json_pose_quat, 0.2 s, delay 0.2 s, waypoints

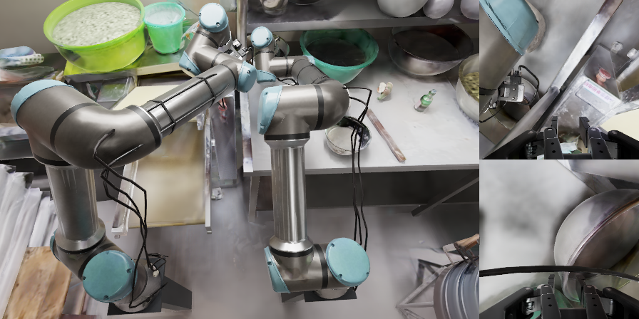R 914 -252 134, 54 -35 -76, 81 47 36, 34. L 731 -20 278, 49 -10 -87, -47 81 -35, 33. Camera -115 -24 943, 52 -2 -85, -6 -100 -1
{"right": {"position": [0.914, -0.252, 0.134], "rotation": [0.344, 0.516, 0.784, 0.003], "gripper": 0.034}, "left": {"position": [0.731, -0.020, 0.278], "rotation": [0.225, -0.284, 0.924, -0.123], "gripper": 0.033}}

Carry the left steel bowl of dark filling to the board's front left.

{"right": {"position": [0.932, -0.263, 0.109], "rotation": [0.339, 0.514, 0.788, 0.005]}, "left": {"position": [0.731, -0.019, 0.278], "rotation": [0.226, -0.281, 0.924, -0.125], "gripper": 0.034}}
